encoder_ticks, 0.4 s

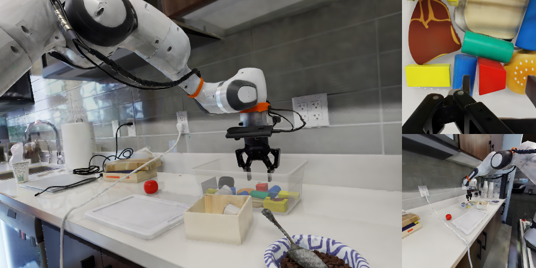R joints -9 43 -8 -80 7 123 -25, 718 -170 67, 2 1 -100, -10 99 0, 62. Camera 7 -501 274, 79 61 -6, 60 -79 -10
1946,2532,1953,1139,2131,3453,1765,62

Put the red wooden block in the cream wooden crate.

1939,2561,1962,1143,2133,3494,1744,58
